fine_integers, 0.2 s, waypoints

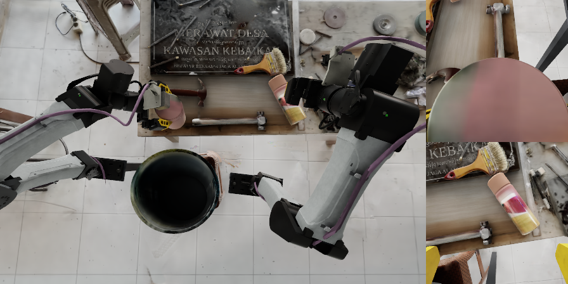R 276 -352 323, 48 1 -88, 0 -100 -1, 94. L 223 38 184, 10 -78 -62, -99 -15 2, 86. Camera 59 -98 817, 12 -3 -99, 11 -99 4
27580,-35245,32325,-30341,99,-7718,9440,22332,3772,18428,18261,-15535,8641,8646

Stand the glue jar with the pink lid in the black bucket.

27579,-35242,32328,-30340,99,-7719,9440,22382,3235,19413,17682,-15550,8954,4516
